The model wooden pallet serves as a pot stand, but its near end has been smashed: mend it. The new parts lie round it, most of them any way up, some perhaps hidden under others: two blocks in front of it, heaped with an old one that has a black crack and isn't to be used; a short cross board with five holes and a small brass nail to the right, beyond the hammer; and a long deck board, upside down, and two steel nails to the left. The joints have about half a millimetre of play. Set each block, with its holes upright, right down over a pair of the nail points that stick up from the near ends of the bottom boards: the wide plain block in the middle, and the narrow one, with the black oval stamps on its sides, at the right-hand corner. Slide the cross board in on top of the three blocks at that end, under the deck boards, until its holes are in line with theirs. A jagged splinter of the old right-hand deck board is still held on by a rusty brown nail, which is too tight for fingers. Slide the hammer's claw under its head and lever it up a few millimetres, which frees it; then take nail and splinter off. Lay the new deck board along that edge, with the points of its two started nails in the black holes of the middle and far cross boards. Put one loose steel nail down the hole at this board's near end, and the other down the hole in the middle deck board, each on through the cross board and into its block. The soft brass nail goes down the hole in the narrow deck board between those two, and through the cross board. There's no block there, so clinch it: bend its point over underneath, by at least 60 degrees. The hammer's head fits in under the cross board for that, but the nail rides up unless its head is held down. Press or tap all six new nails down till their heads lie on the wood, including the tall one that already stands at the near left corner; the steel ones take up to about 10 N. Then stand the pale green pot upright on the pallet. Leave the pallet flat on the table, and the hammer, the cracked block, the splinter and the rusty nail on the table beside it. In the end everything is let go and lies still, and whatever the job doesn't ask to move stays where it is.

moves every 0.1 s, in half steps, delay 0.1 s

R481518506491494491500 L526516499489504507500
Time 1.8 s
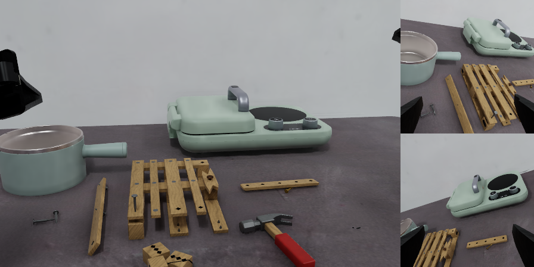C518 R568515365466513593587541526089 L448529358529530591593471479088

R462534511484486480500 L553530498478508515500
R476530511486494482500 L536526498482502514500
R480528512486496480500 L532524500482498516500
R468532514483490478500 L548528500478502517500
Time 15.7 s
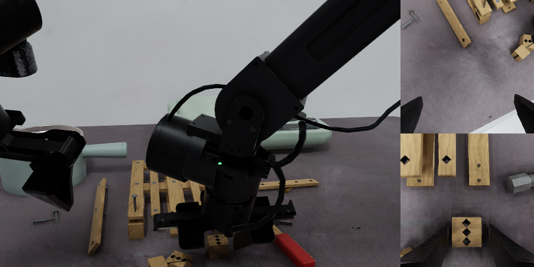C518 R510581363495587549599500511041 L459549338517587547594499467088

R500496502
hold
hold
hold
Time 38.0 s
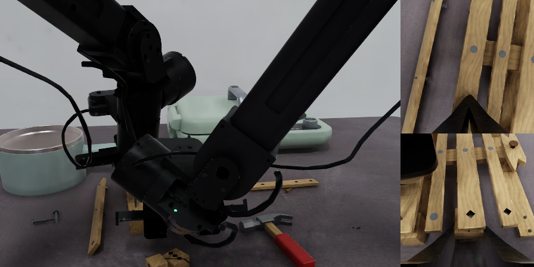C518 R495578379485555582599503516027 L478571388488591539593497537000

R502510500 L501520478488502501500
R502510500 L501520478488502501500
R502510500 L501520478488502501500
R502510500 L501520478488502501500
R502510500 L501520478488502501500
R502506502 L501520478488502501500
R502502502 L501520478488502501500
R502500502 L501520478488502501500
R502496502 L501520478488502501500
R501492504 L501520478488502501500
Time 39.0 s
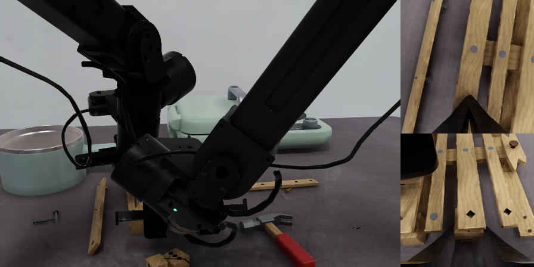C518 R494578379485556582599503516027 L478571388488591539593497537000

R503488504 L501520478488502501500
R505490507 L501520478488502501500
R507492509 L501520478488502501500
R507494509 L501520478488502501500
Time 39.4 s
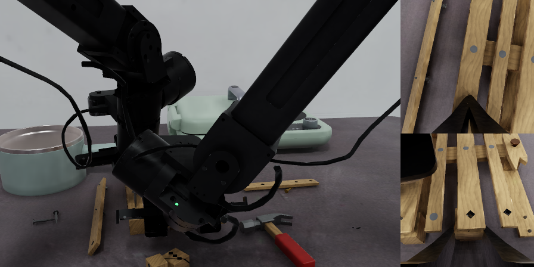C518 R495578379485558580599503517027 L478571388488591539593497537000

R505498505 L501520478488502501500
R505502505 L501520478488502501500
R505504505 L501520478488502501500
R505508505 L501520478488502501500
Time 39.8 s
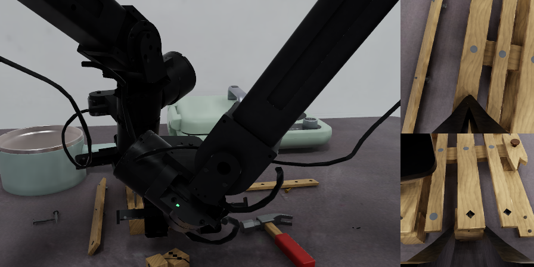C518 R495578379484557581599503517027 L478571388488591539593497537000

R505510507 L501520478488502501500
R505510505 L501520478488502501500
R506510503 L501520478488502501500
R506510503 L501520478488502501500
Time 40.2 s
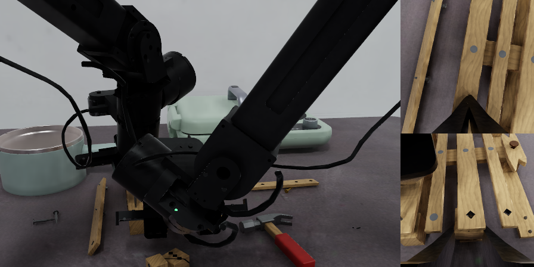C518 R494578379485555582599503516027 L478571388488591539593497537000

R506510503 L501520478488502501500
R506510503 L501520478488502501500
R506510503 L501520478488502501500
R506510503 L501520478488502501500
R506510503 L501520478488502501500
R506506503 L501520478488502501500
R506502503 L501520478488502501500
R505498505 L501520478488502501500
R505496505 L501520478488502501500
R505492505 L501520478488502501500
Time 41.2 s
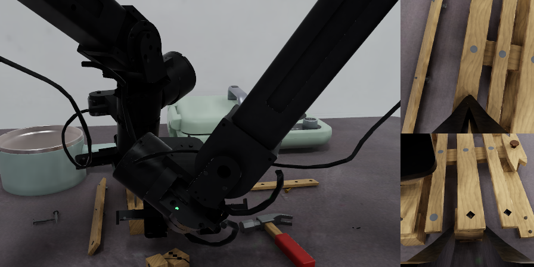C518 R494578379484556581599504516027 L478571388488591539593497537000

R505488505 L501520478488502501500
R507490507 L501520478488502501500
R509492509 L501520478488502501500
R509494509 L501520478488502501500
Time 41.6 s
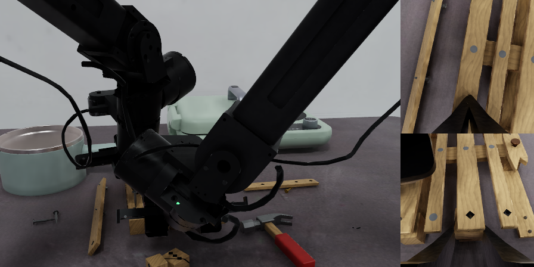C518 R495578379484558580598503517027 L478571388488591539593497537000

R509498507 L501520478488502501500
R507502505 L501520478488502501500
R507504505 L501520478488502501500
R509508505 L501520478488502501500
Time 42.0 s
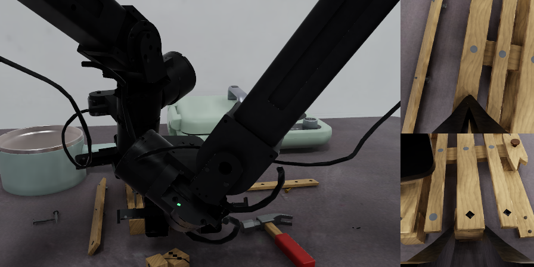C518 R495578379484557580598504517027 L478571388488591539593497537000

R507510505 L501520478488502501500
R507510505 L501520478488502501500
R507510505 L501520478488502501500
R508510503 L501520478488502501500
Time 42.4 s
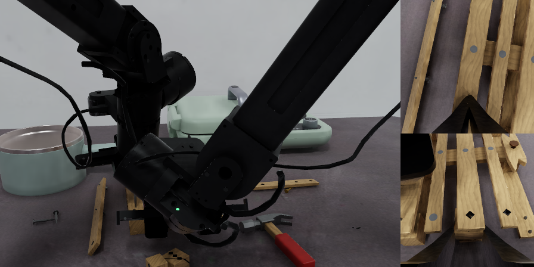C518 R495578379484555582599504516027 L478571388488591539593497537000

R506504503 L501520478488502501500
R504504502 L501520478488502501500
R506504503 L501520478488502501500
R505504505 L501520478488502501500
R505504505 L501520478488502501500
R504504502500500498514 L501520478488502501500
R504504502500500498510 L500520480488502501500
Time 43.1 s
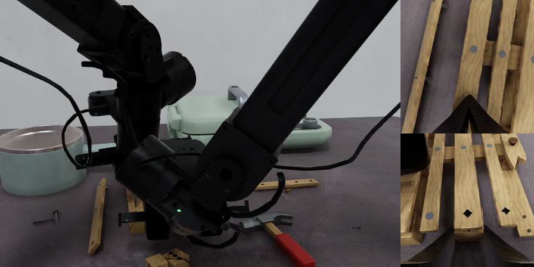C518 R495579379484557581599503517028 L478571388488591539593497537000

R505498507502502498506 L501520478488502501500
R507490509506504499500 L501520478488502501500
R510478487506504499500 L500496486488504499514
R514464467506504499500 L499472492488506499505
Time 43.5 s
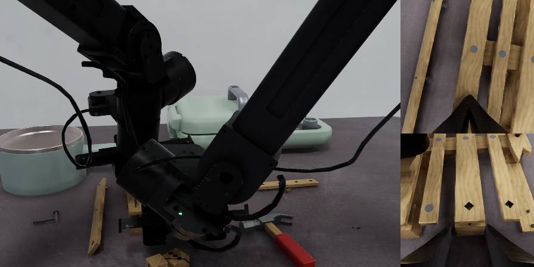C518 R496581378485558580598502518036 L478571388488592538593497537002

R528458455 L502458484496516500505
R546462457503502504500 L497448490514522500500
R549470466503504504500 L501448492518522498500
R548472468503504504500 L505458495521524496508
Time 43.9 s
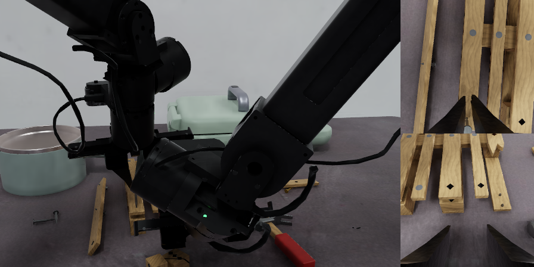C518 R503576370486559580598500518036 L478566382494594535596496527007

R553472464505502505500 L505466493521526496507
R555470464505502505500 L505468491521526496500
R528476481505502505500 L507470489525530495508
R506484497503504504500 L508474483527534495508
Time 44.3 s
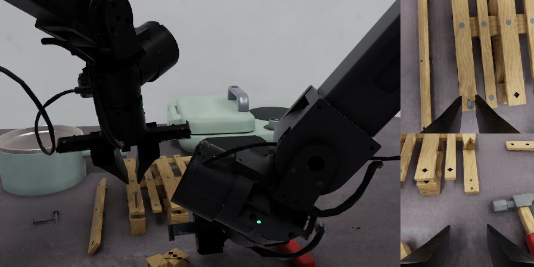C518 R513573363486559580598499518036 L479562378503591542599492510015

R498488502503504506500 L510476481529536493511
R496486503505502507500 L512478483529538493508
R494486503505502507500 L512480483529538492509
R492486503505502507500 L512482481531538492506
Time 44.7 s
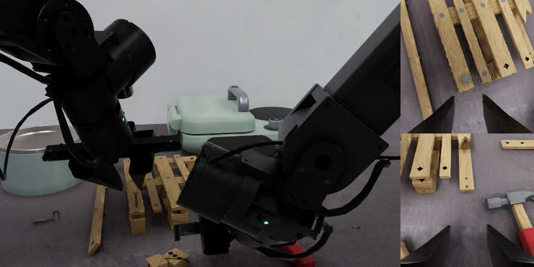C518 R514573363487559580599500517036 L479562370518585550598488485028

R494488501 L512484481531538492507
R494490501 L514484482531538492505
R498494502 L514484482531538492500
L512486481531538490500
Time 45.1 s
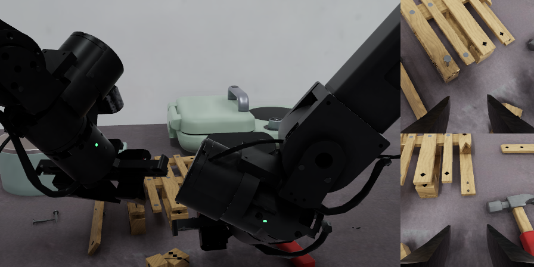C518 R514572363486557581599501516036 L480563364533578553592486463036

L512488481530538490500
L515490480530538490500
L515494480531538490500
L513496479531538490500
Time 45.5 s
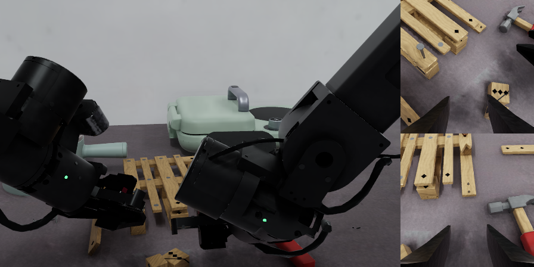C518 R513571363486557581599502516036 L481565357551569552579487440036

L513504479531536490500
L514506484529532492500
L511498491527524493500
L510494499523518493500
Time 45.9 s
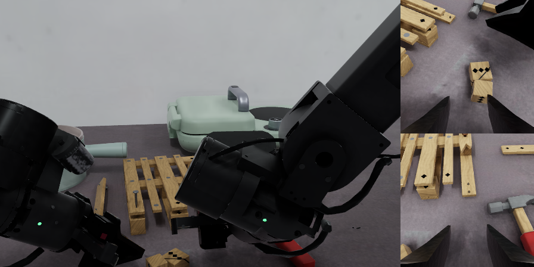C518 R513571363486557581599502516036 L483571349566560545561492421036

L508496503521514493500
L508496503519512494500
L507492507517510494500
L505490507515508494500
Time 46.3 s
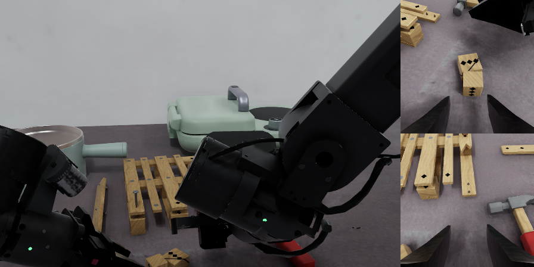C518 R513571363486557581599502516036 L483575347572556542552495415036

L505490507515506494500
L505492507515506496500
L505492507515506496500
L505488511515504496500
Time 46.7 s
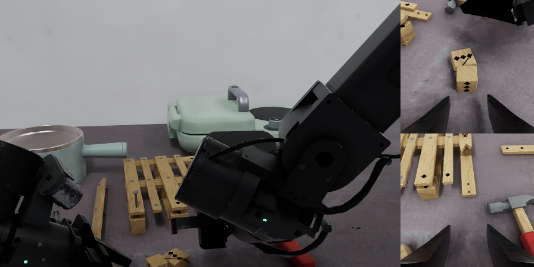C518 R513571363486557581599502516036 L484577345575553539548497412036

L504484513513502496500
L504482515510500497500
L504482513508498497500
L503484512508498497500
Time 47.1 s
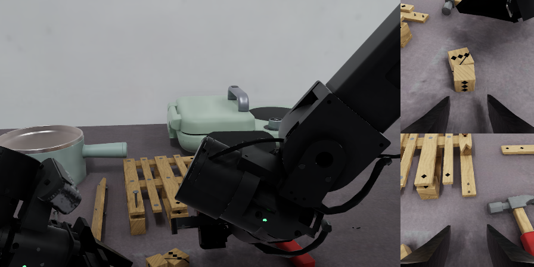C518 R513571363486557581599502516036 L484577345576552539546498411036

L502484514508498497500
L501488512506498499500
L501492508
L500496504
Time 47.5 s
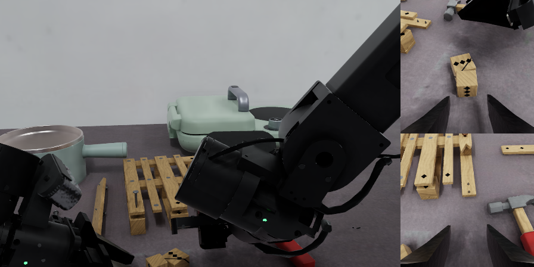C518 R513571363486557581599502516036 L484576346577550540547500412036

hold
hold
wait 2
L515508508500496500500
L530518516500492500500
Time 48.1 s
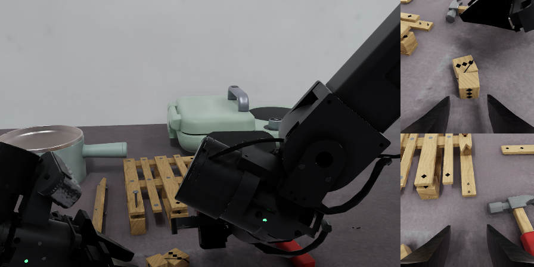C518 R513571363486557581599502516036 L484576347576551541547501412036

L530512520502492496500
L522502521505494495500
L512496514502496496500
L507496507
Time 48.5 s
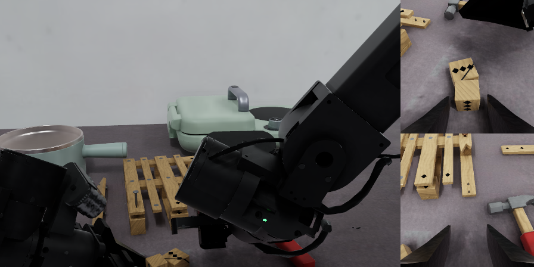C518 R513571363486557581599502516036 L489579349575551543549501413036

hold
hold
L500500502500498498476
L500500500500500498476
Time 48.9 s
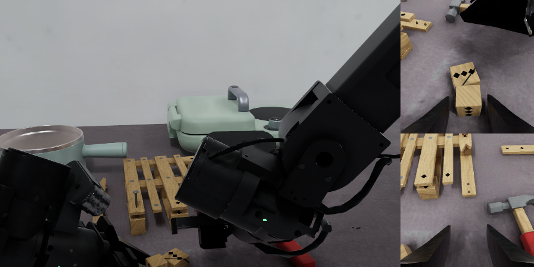C518 R513571363486557581599502516036 L490579349575550544550501413036

L500500500500500500487
L498502498498500500491
L498504498498500500491
L500502498498500500491
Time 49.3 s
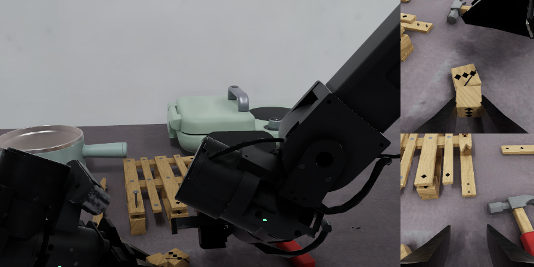C518 R513571363486557581599502516036 L490579350575550544550501414021

R529498495 L502480500500502502490
R558494489 L502460500501504506490
R570492486 L502454500501506510490
R572492487 L502474498498510518490
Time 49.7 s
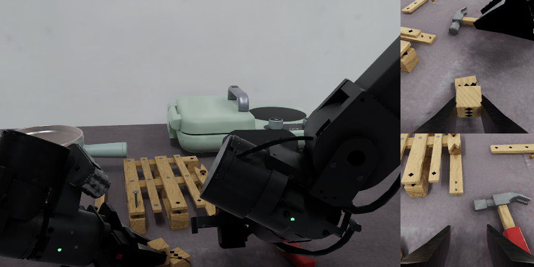C518 R521570362486556581599502516036 L490572351575549544550503413021

R574492487 L504486500499514524490
R572492487 L504488500503516529490
R572494485 L506490503505518529490
R574494485 L503496504505516529490
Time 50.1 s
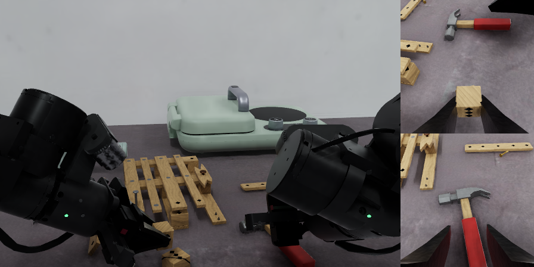C518 R533568360485556581599503516036 L492568351572557539543508410021

R576494485 L503496504505516527490
R576492487 L505496505505516527490
R578494485 L505498507505516527490
R578494485499500494500 L505498507505516527490
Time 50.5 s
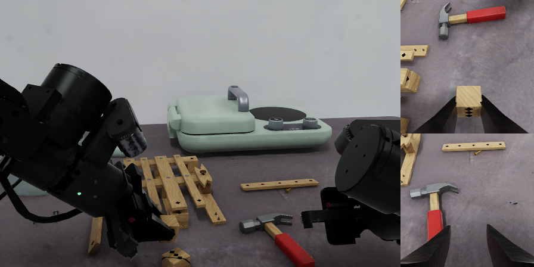C518 R549566357484556581599504516036 L493567352564569533529518406021

R549498492499500494500 L505498509506520531490
R521502496 L509498509506522535490
R504500499 L507502509508524537490
L505504509508524537490
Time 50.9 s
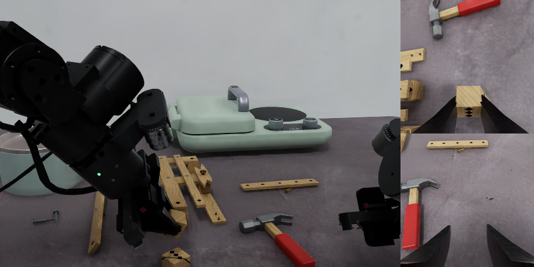C518 R557566356486557581599502516036 L495566354554579528513525404021

L505504509507524539490
L507504509505524539490
L505506509505524539490
L505506509505524539490
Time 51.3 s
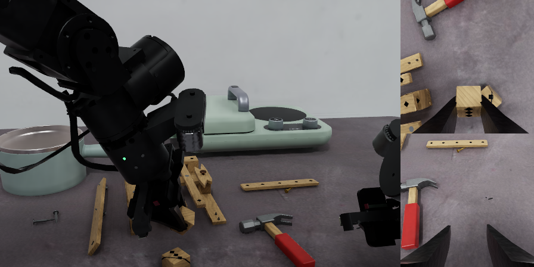C518 R557566356486557581599502516036 L497566357538589525492530405021

L505506509505526539490
L505506509505526539490
L503506508505524539490
L503506508505524539490
